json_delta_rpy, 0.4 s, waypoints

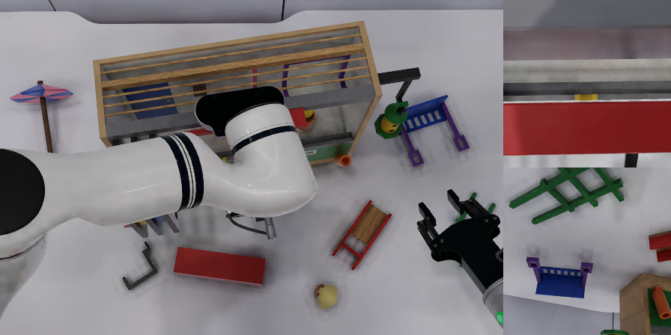R 321 -242 142, 82 28 -50, -38 92 -11, 34. L 334 -5 99, 8 1 -100, 15 -99 0, 11. Camera 156 4 868, 30 0 -96, -1 -100 0

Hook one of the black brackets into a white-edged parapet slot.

{"right": {"position": {"x": 0.1, "y": 0.1, "z": 0.1}, "grip": 0.64}, "left": {"position": {"x": 13.8, "y": 1.0, "z": 0.4}, "rotation": {"roll": 0.0, "pitch": 0.2, "yaw": 0.0}, "grip": 0.00}}
